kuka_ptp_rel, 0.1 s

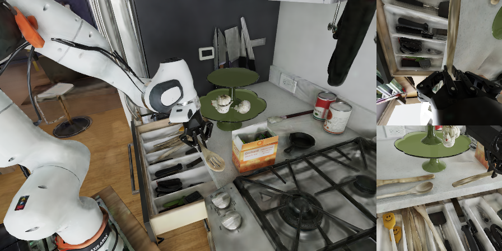R joints -37 -16 39 -151 1 146 108, 449 -18 56, 12 -16 -98, 94 -29 16, 21. Camera 44 -484 584, 50 66 -56, 75 -66 -11

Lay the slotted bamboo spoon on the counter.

PTP_REL {A1 -0.46, A2 0.73, A3 0.10, A4 0.30, A5 -0.82, A6 0.17, A7 0.77}
GRIP(0.0)
